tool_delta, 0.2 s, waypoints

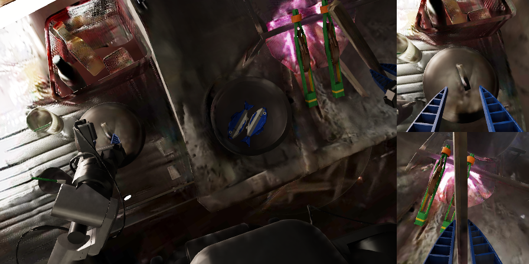R 458 821 331, -36 64 68, 78 -19 60, 19. L -254 912 164, -11 76 64, 96 -9 28, 52. Camera 1001, 0 98 20, 100 0 0

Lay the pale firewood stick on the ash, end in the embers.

R456551501494492498481 L500500500500500500499
